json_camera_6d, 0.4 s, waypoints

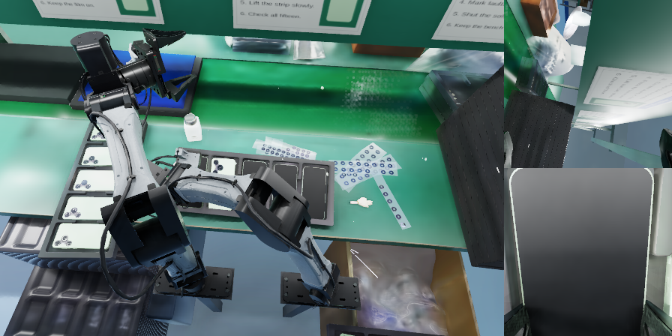R -177 45 862, 2 -8 100, 100 9 -1, 70. L -148 -244 640, 78 -50 38, -8 -68 -73, 97. Camera 832, 1 -51 -86
{"right": {"position": [-0.177, 0.045, 0.862], "rotation": [0.086, -0.993, -0.084, 0.996, 0.088, -0.013], "gripper": 0.070}, "left": {"position": [-0.148, -0.244, 0.640], "rotation": [-0.620, -0.544, 0.565, -0.076, -0.675, -0.734], "gripper": 0.097}}

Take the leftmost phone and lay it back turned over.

{"right": {"position": [-0.176, 0.046, 0.863], "rotation": [0.095, -0.992, -0.078, 0.995, 0.096, -0.008], "gripper": 0.082}, "left": {"position": [-0.148, -0.244, 0.640], "rotation": [-0.620, -0.545, 0.565, -0.076, -0.675, -0.734], "gripper": 0.098}}
